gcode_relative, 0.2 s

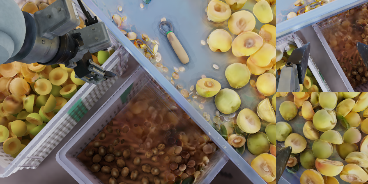R 422 -331 159, 55 15 -82, 27 -96 1, 101. L 394 92 104, 34 -36 -87, -70 -72 2, 62. Camera 207 -72 767, 23 11 -97, 45 -90 0

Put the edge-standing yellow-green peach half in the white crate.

T2 G91 G1 X4.1 Y-15.6 Z1.6 A0.1 B-0.1 C1.3 S61.9
